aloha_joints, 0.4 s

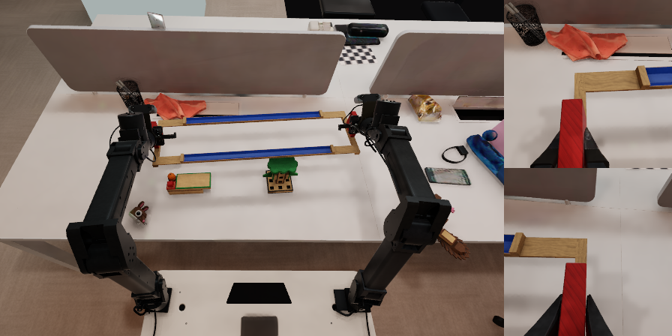R joints -6 106 96 -26 -9 -7, 542 -333 217, 79 7 -61, 9 -100 0, 16. L joints 8 92 79 -22 0 1, 479 352 217, 79 7 -61, 9 -100 0, 16. Camera -93 41 915, 53 -2 -85, 0 -100 2
[0.140, 1.609, 1.374, -0.392, 0.008, 0.020, 0.18, -0.105, 1.859, 1.684, -0.460, -0.154, -0.118, 0.18]

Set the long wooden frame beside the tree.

[0.208, 1.434, 1.209, -0.379, 0.076, 0.064, 0.00, -0.078, 1.632, 1.420, -0.395, -0.122, -0.093, 0.00]
